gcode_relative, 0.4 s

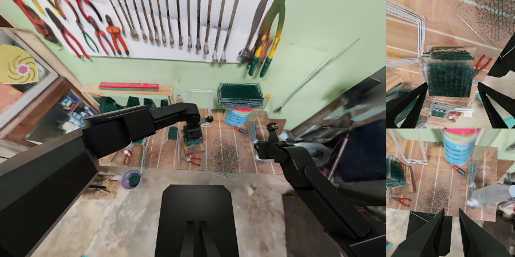R 417 -274 235, 53 4 -85, 8 -100 1, 29. L 539 32 158, 2 0 -100, -97 -23 -2, 99. Base. Camera 218 23 733, 50 1 -86, 1 -100 -1

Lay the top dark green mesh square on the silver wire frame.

T1 G91 G1 X0.0 Y0.0 Z0.0 A0.0 B0.0 C0.0 S30.4
T2 G91 G1 X-2.8 Y0.3 Z-11.7 A0.4 B-0.1 C-0.2 S100.0
